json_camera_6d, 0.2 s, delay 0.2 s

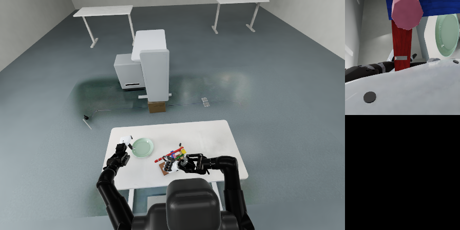R -66 312 1084, -68 -51 53, 1 72 69, 18, tips -26 118 185, -32 163 205, -38 125 157, -59 130 148, -79 136 140. L -330 235 1229, 32 42 85, -29 -81 51, 70, tips 9 99 196, 8 200 199, 23 127 151, 45 133 146, 66 138 140. Camera 1238, -2 -65 -76
{"right": {"position": [-0.066, 0.312, 1.084], "rotation": [0.735, -0.475, 0.483, 0.009, 0.720, 0.694], "gripper": 0.018, "thumb": [-0.026, 0.118, 0.185], "index": [-0.032, 0.163, 0.205], "middle": [-0.038, 0.125, 0.157], "ring": [-0.059, 0.130, 0.148], "little": [-0.079, 0.136, 0.140]}, "left": {"position": [-0.330, 0.235, 1.229], "rotation": [-0.901, 0.410, 0.139, -0.290, -0.809, 0.511], "gripper": 0.070, "thumb": [0.009, 0.099, 0.196], "index": [0.008, 0.200, 0.199], "middle": [0.023, 0.127, 0.151], "ring": [0.045, 0.133, 0.146], "little": [0.066, 0.138, 0.140]}}

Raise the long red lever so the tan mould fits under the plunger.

{"right": {"position": [-0.066, 0.314, 1.086], "rotation": [0.736, -0.484, 0.473, 0.018, 0.712, 0.702], "gripper": 0.000, "thumb": [-0.026, 0.118, 0.185], "index": [-0.032, 0.163, 0.205], "middle": [-0.038, 0.125, 0.157], "ring": [-0.059, 0.130, 0.148], "little": [-0.079, 0.136, 0.140]}, "left": {"position": [-0.347, 0.252, 1.231], "rotation": [-0.877, 0.475, 0.064, -0.378, -0.768, 0.517], "gripper": 0.066, "thumb": [0.009, 0.100, 0.196], "index": [0.008, 0.199, 0.200], "middle": [0.023, 0.127, 0.151], "ring": [0.045, 0.133, 0.146], "little": [0.066, 0.138, 0.140]}}
